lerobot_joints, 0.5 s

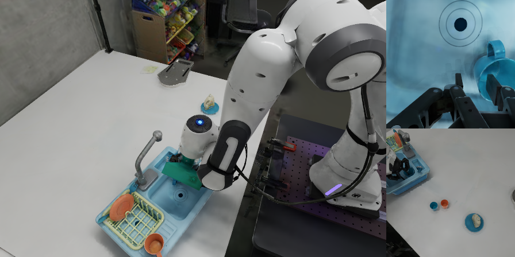R joints 28 37 -7 -135 18 180 96, 498 139 75, 16 -2 -99, 99 -1 16, 36. Camera 299 539 884, 24 -60 -76, -93 -38 0
{"j1.pos": 28.1, "j2.pos": 37.4, "j3.pos": -7.3, "j4.pos": -134.9, "j5.pos": 18.5, "j6.pos": 180.0, "j7.pos": 96.2, "grip.pos": 41}

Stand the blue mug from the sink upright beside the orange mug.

{"j1.pos": 26.7, "j2.pos": 39.0, "j3.pos": -5.8, "j4.pos": -133.3, "j5.pos": 18.9, "j6.pos": 180.3, "j7.pos": 95.3, "grip.pos": 41}
